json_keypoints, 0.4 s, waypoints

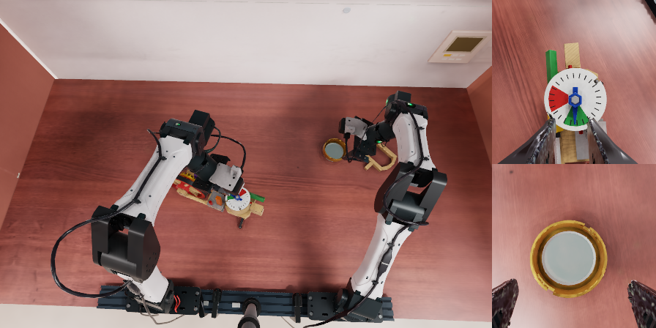R 480 -291 67, 11 48 -87, 99 -16 4, 90. L 285 77 171, -23 -51 -83, -90 43 -2, 25. Camera 47 17 934, 38 2 -93, 4 -100 -1
{"right": {"points": [466.7, -348.3, 171.3, 426.1, -282.2, 64.6, 534.3, -299.6, 69.0]}, "left": {"points": [312.4, 138.2, 270.5, 265.2, 87.1, 170.2, 305.5, 67.8, 171.0]}}

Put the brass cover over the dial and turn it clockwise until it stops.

{"right": {"points": [468.4, -343.0, 158.7, 423.5, -275.4, 54.4, 533.0, -293.1, 54.7]}, "left": {"points": [312.5, 138.2, 270.4, 265.4, 87.2, 170.1, 305.3, 68.1, 170.9]}}
